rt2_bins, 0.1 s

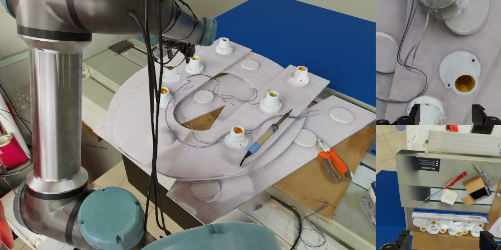R 376 -332 476, 50 -1 -87, -2 100 -3, 88. L 607 646 173, 32 10 -94, -28 96 1, 68. Camera -121 -10 768, 55 46 -70, 64 -77 0

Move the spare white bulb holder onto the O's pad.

0 128 128 128 128 128 128 0 128 128 128 128 128 128 57
